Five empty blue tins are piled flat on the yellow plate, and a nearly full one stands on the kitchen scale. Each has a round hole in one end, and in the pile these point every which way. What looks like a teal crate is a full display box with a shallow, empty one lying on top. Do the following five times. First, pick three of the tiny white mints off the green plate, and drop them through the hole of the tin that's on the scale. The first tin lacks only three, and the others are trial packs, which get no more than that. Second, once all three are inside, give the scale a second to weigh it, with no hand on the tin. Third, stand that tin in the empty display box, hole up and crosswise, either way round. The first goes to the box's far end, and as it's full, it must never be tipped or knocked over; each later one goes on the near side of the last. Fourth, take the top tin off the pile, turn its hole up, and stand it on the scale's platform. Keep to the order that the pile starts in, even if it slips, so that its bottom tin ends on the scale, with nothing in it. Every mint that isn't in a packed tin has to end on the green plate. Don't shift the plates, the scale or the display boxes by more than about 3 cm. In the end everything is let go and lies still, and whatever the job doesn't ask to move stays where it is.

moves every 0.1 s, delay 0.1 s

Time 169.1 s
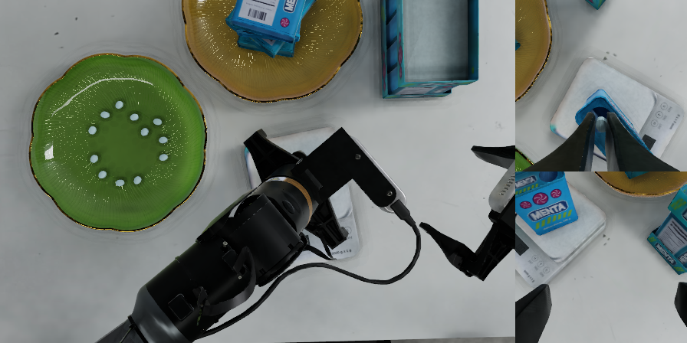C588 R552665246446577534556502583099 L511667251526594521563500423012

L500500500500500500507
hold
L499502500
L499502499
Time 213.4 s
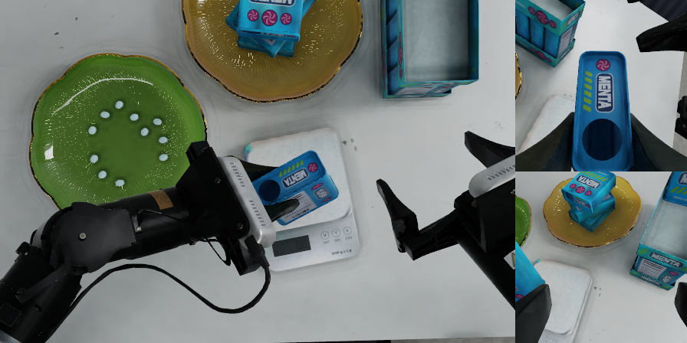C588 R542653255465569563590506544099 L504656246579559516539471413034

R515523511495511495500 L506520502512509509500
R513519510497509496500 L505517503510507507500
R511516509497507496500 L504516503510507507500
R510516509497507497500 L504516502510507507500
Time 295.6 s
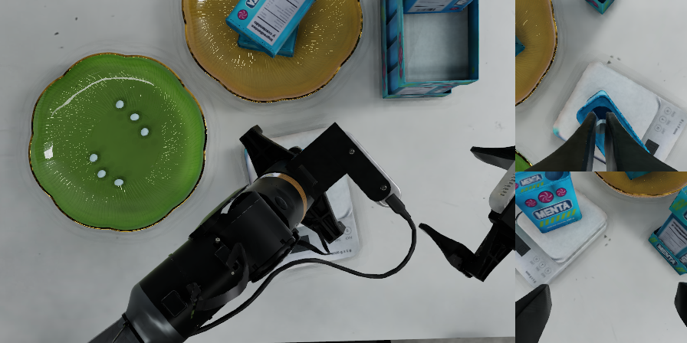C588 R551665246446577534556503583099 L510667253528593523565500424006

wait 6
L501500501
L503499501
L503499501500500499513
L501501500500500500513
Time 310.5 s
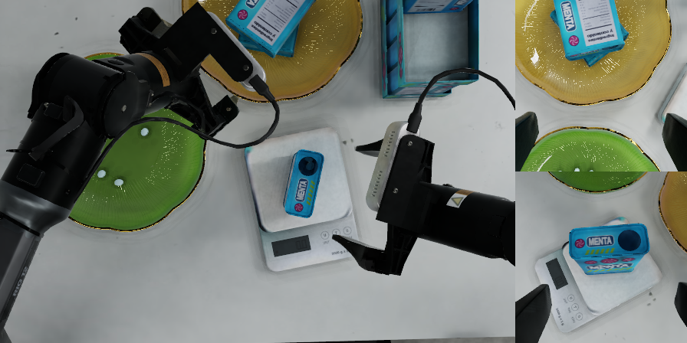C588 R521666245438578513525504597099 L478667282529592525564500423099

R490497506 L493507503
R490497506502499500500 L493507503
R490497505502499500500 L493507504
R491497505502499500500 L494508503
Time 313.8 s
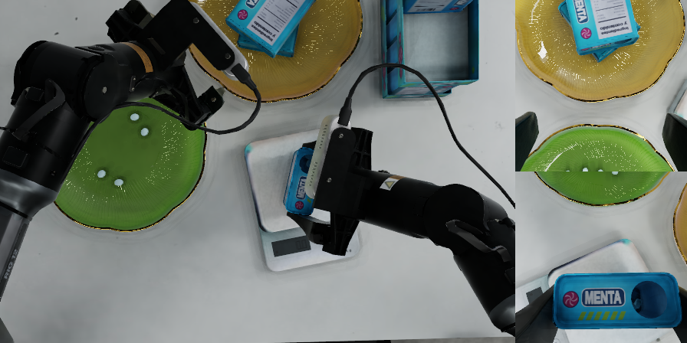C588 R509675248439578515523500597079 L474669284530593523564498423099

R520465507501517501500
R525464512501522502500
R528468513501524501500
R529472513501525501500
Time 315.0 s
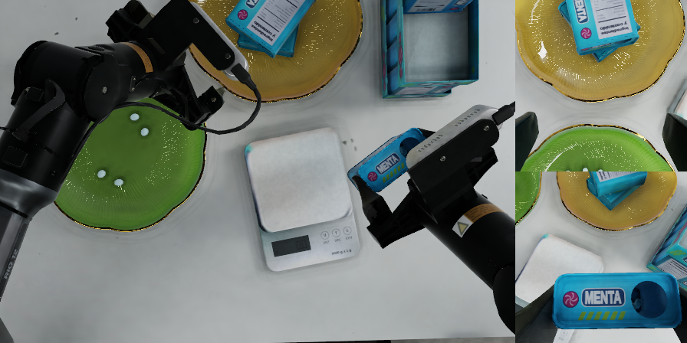C588 R535657256466580550584501555079 L474669284530593523564498423099

R532471520505526501500
R533471520505527501500
R533472519504527501500
R533474519504526500500
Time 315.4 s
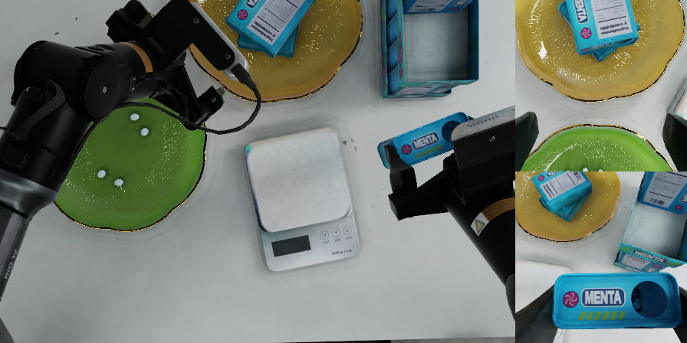C588 R544651262482578559596500529079 L474669284530593523564498423099

R533475520503526500500
R525482525503520500500
R517487527502514500500
R510490527502509500500
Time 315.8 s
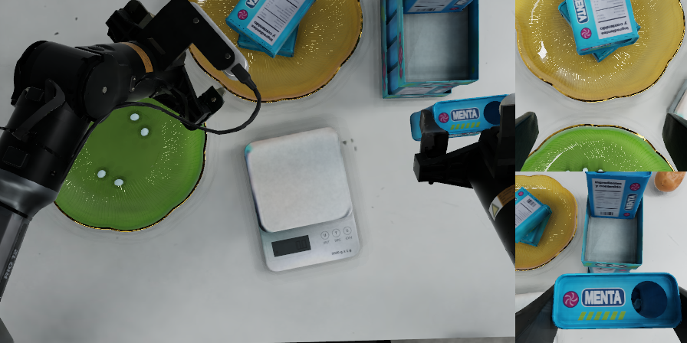C588 R551647268496578563600499507079 L474669284530593523564498423099

R508490522502506500500
R506491519503504500500
R505491516503503500500
R504491515503502500500
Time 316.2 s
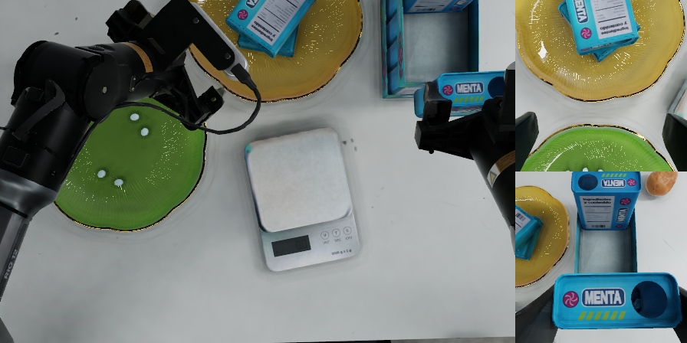C588 R552648273498579562600499504079 L474670284530593523564498423099

R504490515503502500500
R503489516504502500500
R503489516504501500500
R503489514504501500500
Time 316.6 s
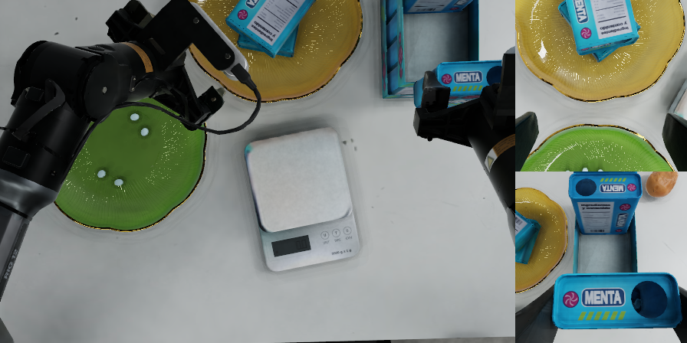C588 R552649276499579561600499503079 L474670284530593523564498423099

R503488512504501500500
R502488510504501500500
R502488508504501500500
R502488507504501500500
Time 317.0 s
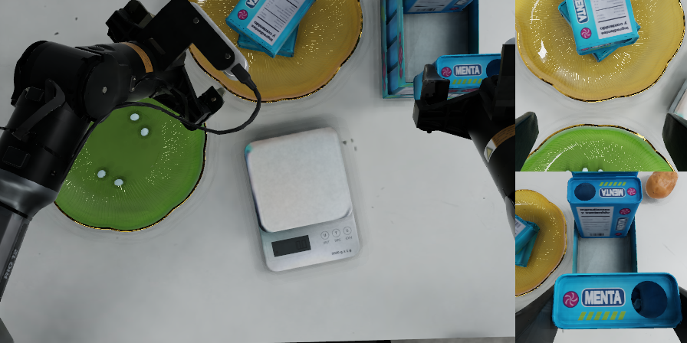C588 R552649277499579561600499503079 L474670284530593523564498423099

R502488507504501500500
R503488507504501500500
R503490506504501500500
R502494504
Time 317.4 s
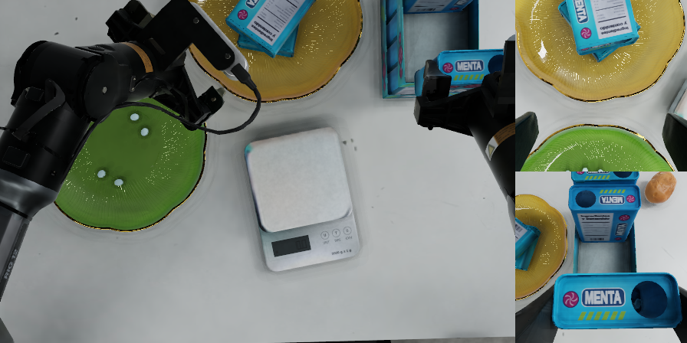C588 R552647278499578563600499503079 L474670284530593523564498423099

R501496502
R501497501
hold
hold
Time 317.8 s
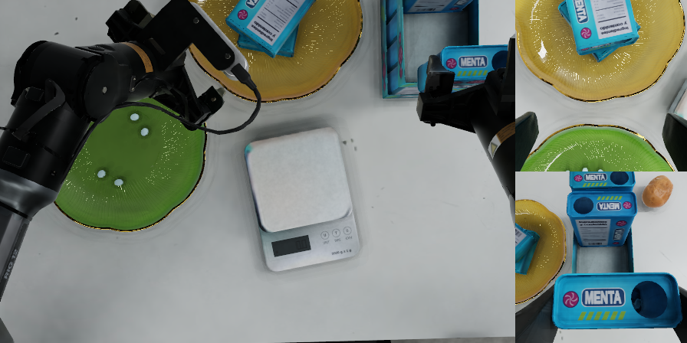C588 R552646279499577564600499502079 L474670284530593523564498423099

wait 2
R498501511
R497502522
R497504528
R497506526
R497506521
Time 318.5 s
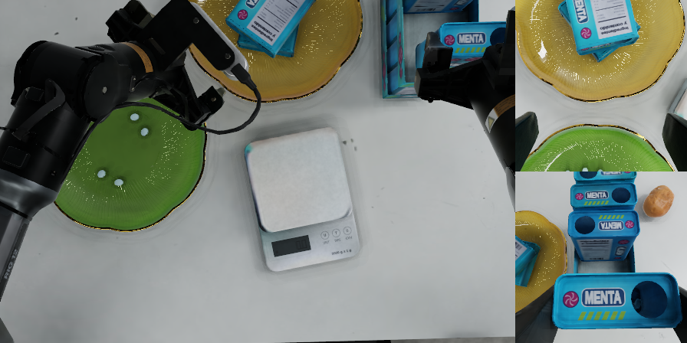C588 R551646288500576565600499501079 L474670284530593523564498423099

R497505515
R497505512
R498505510
R498504510
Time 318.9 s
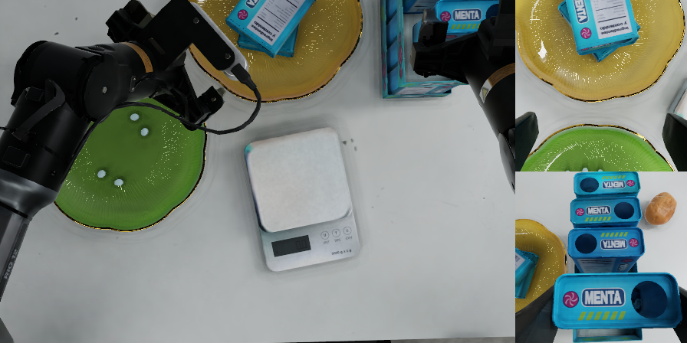C588 R551647292500576565600499501079 L474670284530593523564498423099

R497504509
R497504509
R497505508
R498506506
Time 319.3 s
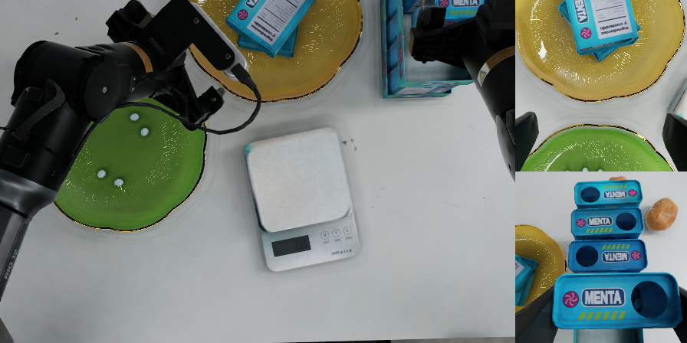C588 R550647295500576565600499502079 L474670284530593523564498423099

R498505503
R498505500
R498505499
R498505499
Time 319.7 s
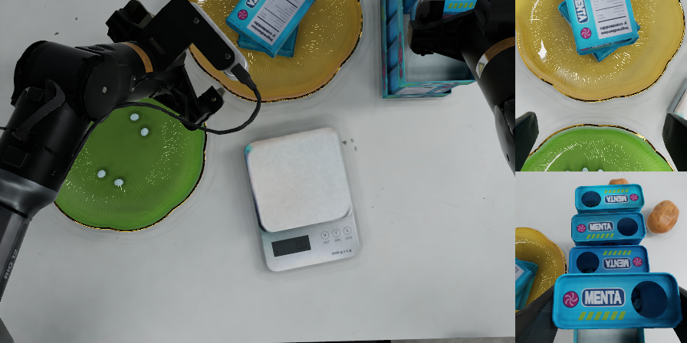C588 R550647296500576565600499502079 L474670284530593523564498423099

R498505499
R499504499
R499503499
hold
hold
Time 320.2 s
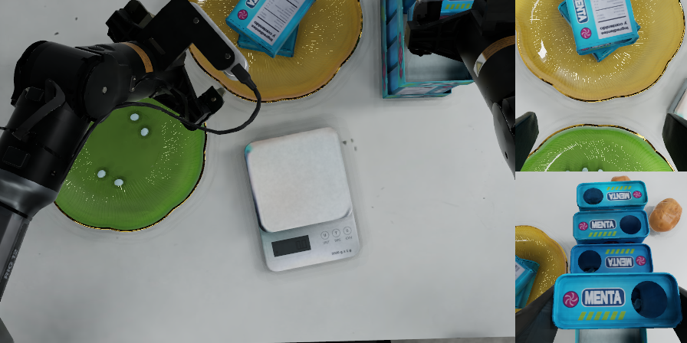C588 R550648296499576565600499502079 L474670284530593523564498423099

hold
hold
hold
hold
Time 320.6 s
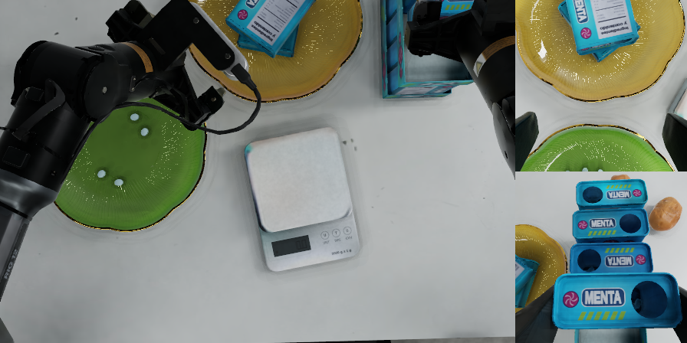C588 R550648296500577564600499502079 L474670284530593523564498423099

hold
R500501499
R501502498
R501504498
R501506498
R501507499
R501507500
R501505501
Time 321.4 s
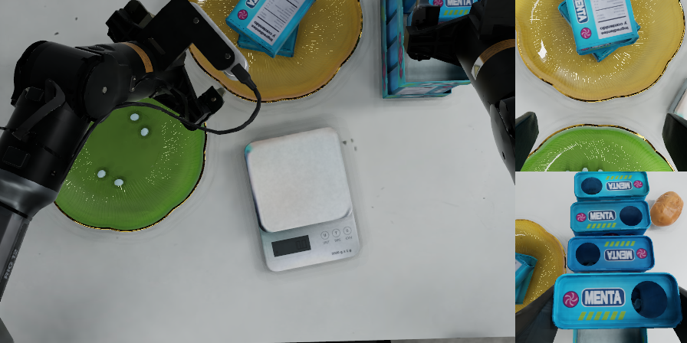C588 R550650295500578563600499502079 L474670284530593523564498423099

R501506501
R501507502
R501506502
R502507502
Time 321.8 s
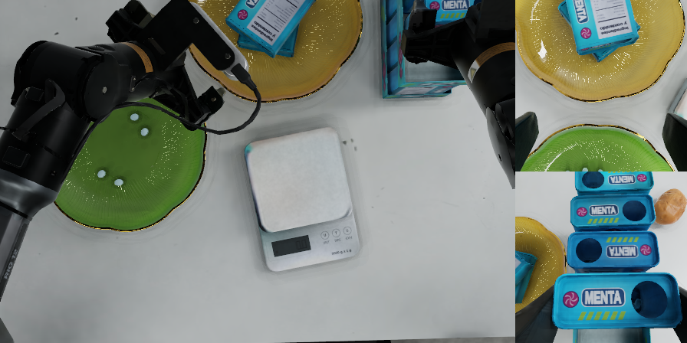C588 R550653295499578563600499503079 L474670284530593523564498423099

R502508502
R502508502
R502508502
R502509502
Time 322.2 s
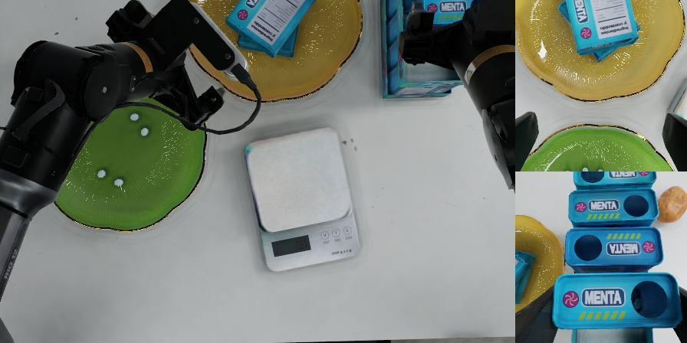C588 R550655295499578563600499503079 L474670284530593523564498423099

R502508502
R502508502
R502509502
R502507502
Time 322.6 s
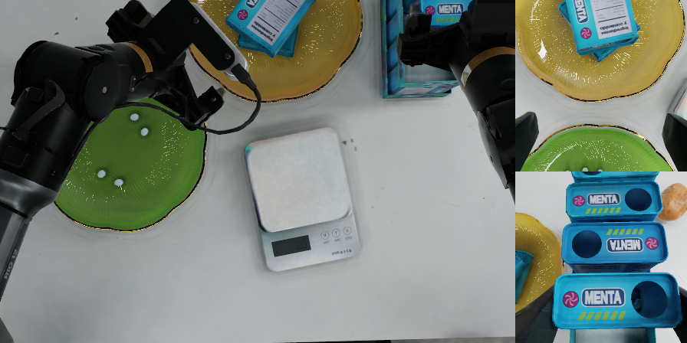C588 R550657295499577563600499502079 L474670284530593523564498423099

R502505501
R502502501
R502501501
R502501501
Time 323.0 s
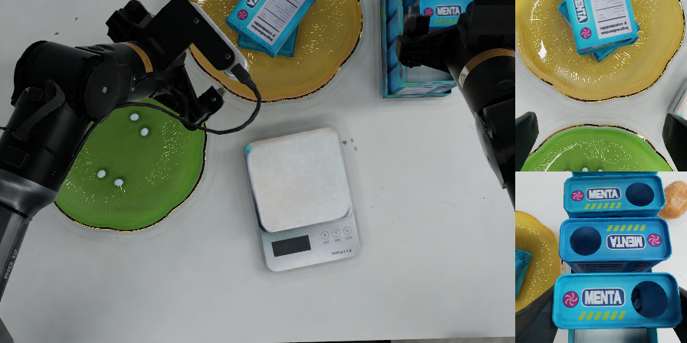C588 R550658295499578563600499502079 L474670284530593523564498423099

R502501501
R502500501
hold
hold
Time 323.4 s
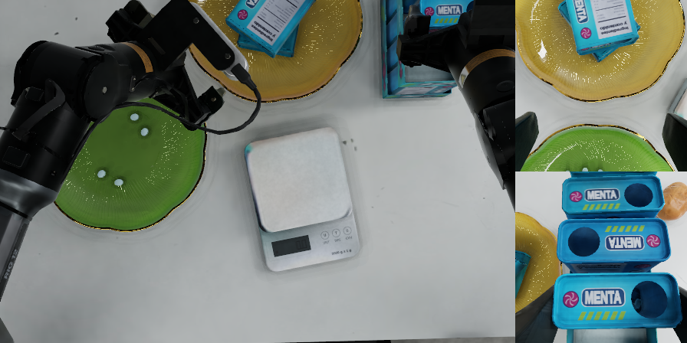C588 R550658295499577564600499502079 L474670284530593523564498423099

hold
hold
R500500500500501500521
R500500500500501500521
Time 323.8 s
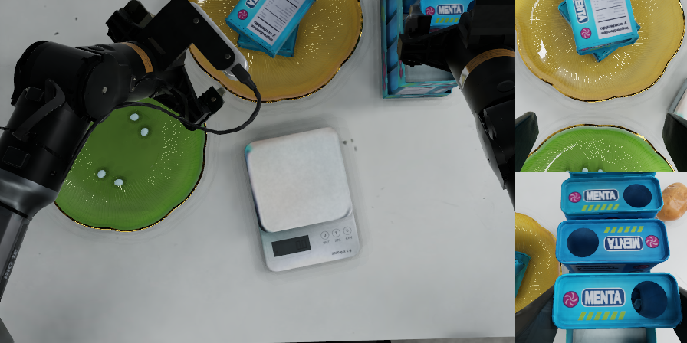C588 R550658296500577564600499502088 L474670284530593523564498423099

R500500500500501500512
hold
hold
hold
